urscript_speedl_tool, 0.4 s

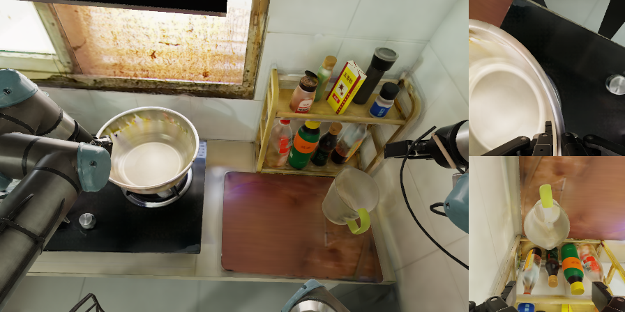R 403 493 362, -1 88 48, -100 0 -2, 87. L -289 668 409, 22 97 12, -82 25 -52, 8. Camera 919, 6 82 57, 100 -7 0

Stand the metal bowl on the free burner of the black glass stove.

speedl(in_tool([0.000, 0.000, 0.000, 0.00, 0.00, 0.00]), a=5) # right
rq_move(1) # right
speedl(in_tool([-0.002, 0.002, 0.010, 0.00, 0.00, 0.00]), a=5) # left
rq_move(254) # left
